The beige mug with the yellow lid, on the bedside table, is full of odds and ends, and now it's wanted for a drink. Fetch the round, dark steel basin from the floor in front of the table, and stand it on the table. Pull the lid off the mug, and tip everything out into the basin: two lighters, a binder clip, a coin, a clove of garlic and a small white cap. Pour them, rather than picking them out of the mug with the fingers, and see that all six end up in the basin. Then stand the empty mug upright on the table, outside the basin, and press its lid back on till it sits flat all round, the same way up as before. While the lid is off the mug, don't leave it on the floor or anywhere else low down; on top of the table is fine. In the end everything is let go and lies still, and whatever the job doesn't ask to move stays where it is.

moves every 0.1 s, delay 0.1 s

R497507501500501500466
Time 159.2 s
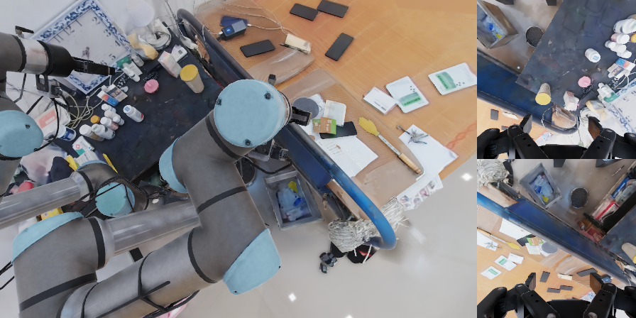C572 R499625315511589545405496531087 L368624359513588546405498531088

R494514502499503500466
R486535504498507501466
R478553506497511501490
R470574508496516502478
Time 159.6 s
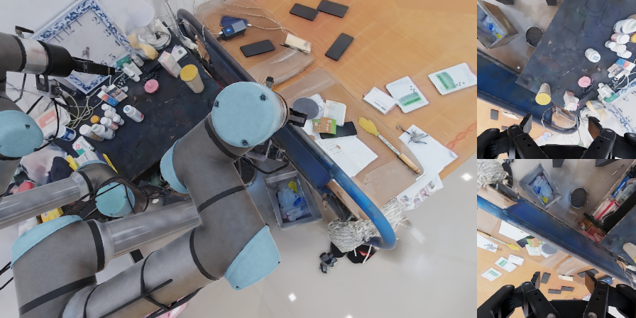C572 R498629315512589544406496534067 L368624359513588546405498531088

R463589510495519502493
R459600511494521502500
R456606511494522502500
R455610511494523502500
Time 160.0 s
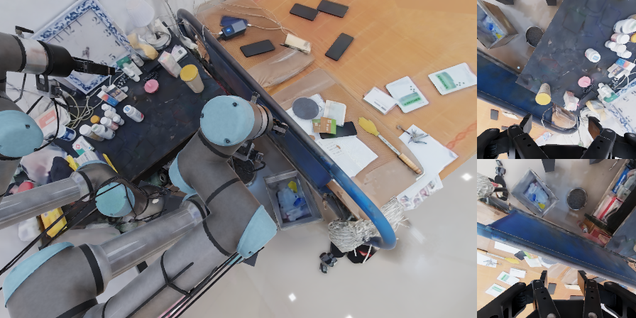C572 R490648318516591538412496547053 L368624359513588546405498531088

R454611511494523502500
R455612510494522502500
R456613509495522502500
R457614507495521502500
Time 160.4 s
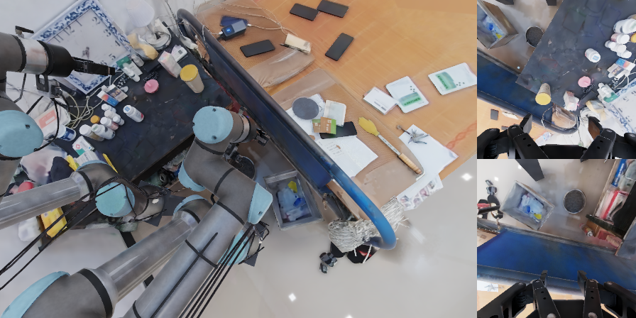C572 R480675321521593530422497563053 L368624359513588546405498531088

R459615506495520502500
R461615505496520502500
R462616503496519502500
R465616502497518502500
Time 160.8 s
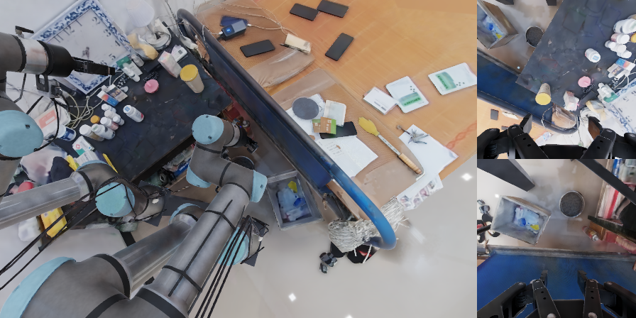C572 R470702323524595522435499576053 L368624359513588546405498531088

R466617501497517502500
R469617499498516502500
R470618498498516501500
R473619497498515501500
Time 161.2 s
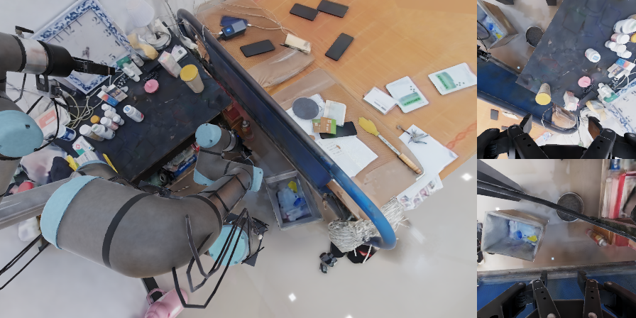C572 R462730324525596516446500584053 L368624359513588546405498531088

R475619496499514501500
R477620496500513501500
R479620495500512501500
R481621494501511501500
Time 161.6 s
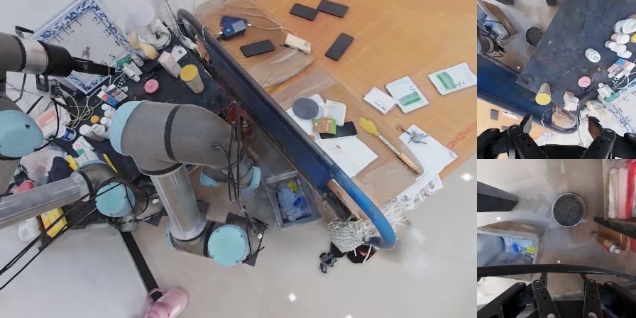C572 R456758324525596512457500590053 L368624359513588546405498531088

R483621493501510501500
R485622491502510501500
R487622490502509501500
R489622489502508501500
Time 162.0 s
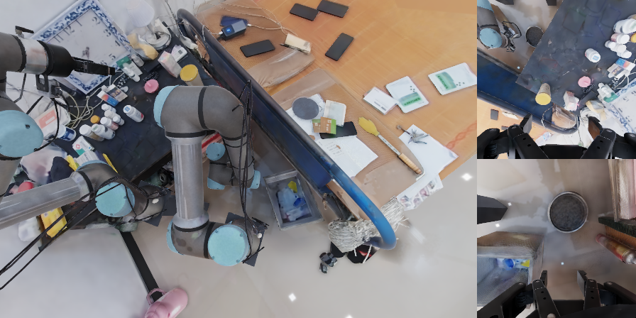C572 R452787323525596511465499594053 L368624359513588546405498531088

R491622488503507501500
R493622487503506500500
R495621486504505500500
R494621484505505500500
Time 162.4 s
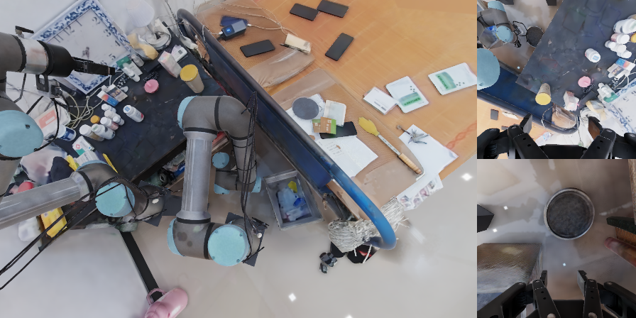C572 R450816321525596511471497596053 L368624359513588546405498531088

R493620482505506500500
R485618478507507501500
R478616474509509502500
R463607467512512503500
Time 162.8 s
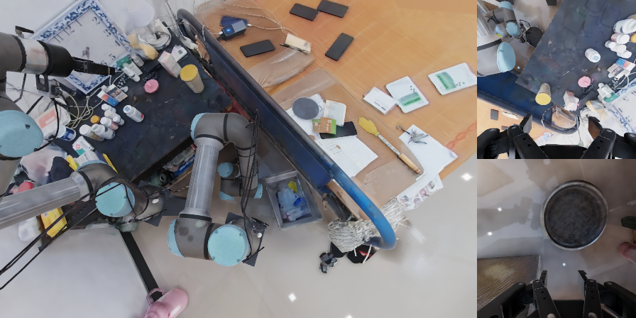C572 R448845317526596514476492597053 L368624359513588546405498531088

R449598461514514505500
R438577457515516506500
R430559455516517507500
R439539461514514506500
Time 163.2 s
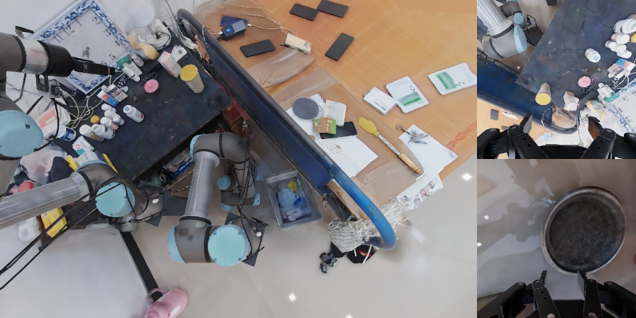C572 R437869309524595522487481597053 L368624359513588546405498531088

R449524468512512505500
R466514478508508503500
R479507486505505502500
R489504492502502501500
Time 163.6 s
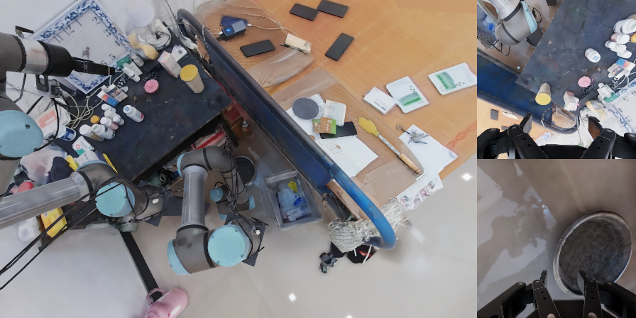C572 R424876301523593529498471596053 L368624359513588546405498531088

R495502496
R498501498
hold
hold
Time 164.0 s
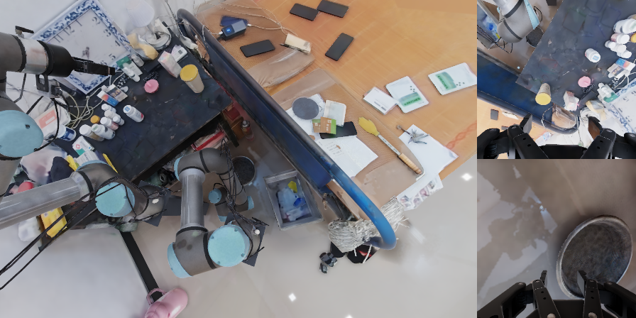C572 R422877300523593530500470595053 L368624359513588546405498531088

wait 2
R502505502
R503510504
R506523510
R509535515
R511542518
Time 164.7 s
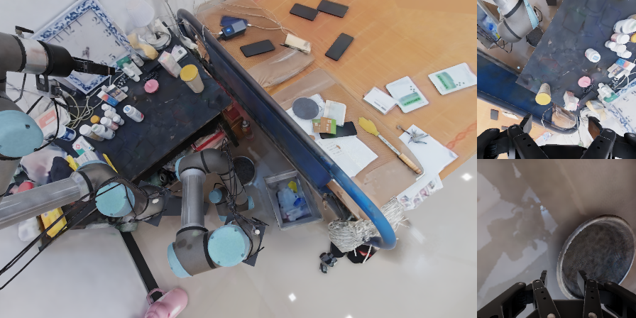C572 R423879301523593529499470595053 L368624359513588546405498531088

R512546518
R511541516
R509534513
R507523509
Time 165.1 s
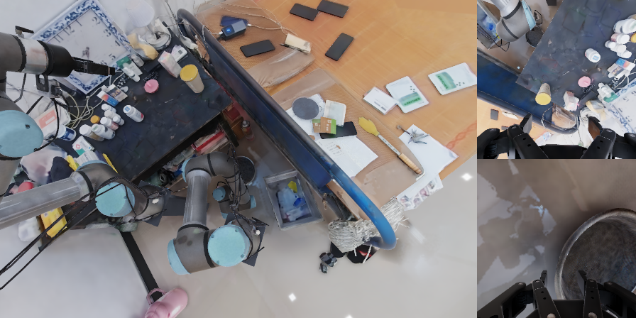C572 R425889305523593529499470595053 L368624359513588546405498531088

R504514505
R503508503
R501504501
R501502501
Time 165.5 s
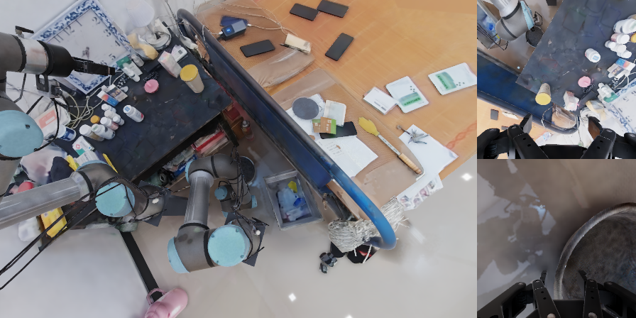C572 R426894306523593529499470595053 L368624359513588546405498531088

hold
R501500501500500500460
R500500500500500500460
R500499500500500500460
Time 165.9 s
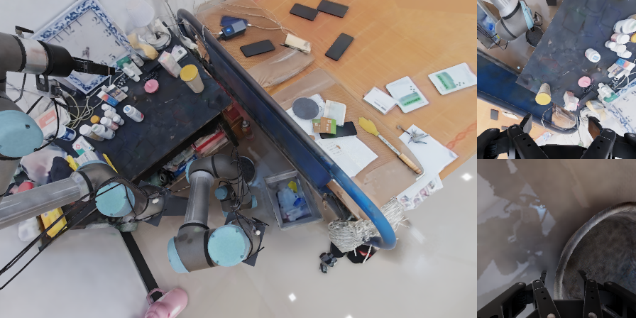C572 R426894306523593529499470595053 L368624359513588546405498531088

hold
R500499500500500500460
R500499500500500500474
R500499500501500500487
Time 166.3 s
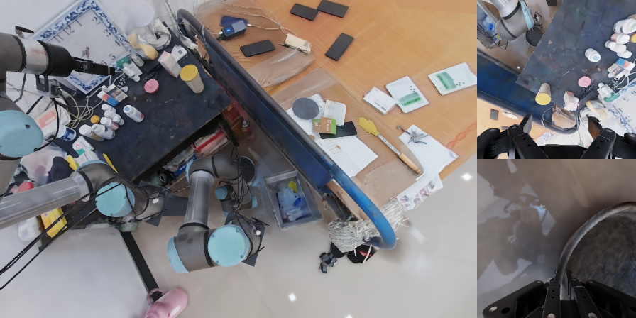C572 R426894306523593529499470595013 L368624359513588546405498531088

R499499501501500500487
R499493501500500500492
R500487500500500500492
R500470500500500500493
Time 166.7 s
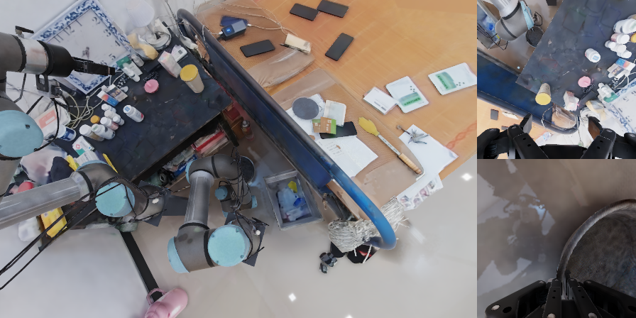C572 R426894306523593530499470595007 L368624359513588546405498531088

R500455501
R500453501
R500455501
R500468501
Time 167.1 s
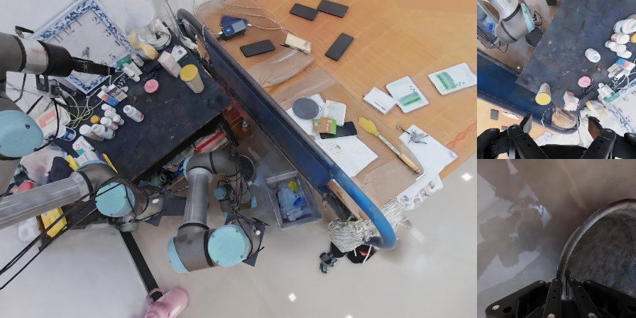C572 R426885306523593530499470595007 L368624359513588546405498531088

R500480501
R500489501
R500495501
R500497501
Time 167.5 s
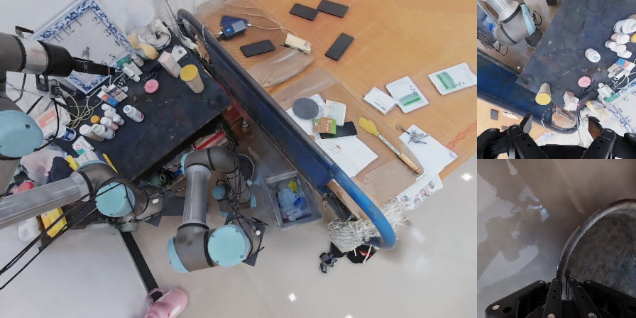C572 R426879306523593530499470595007 L368624359513588546405498531088

hold
hold
hold
hold
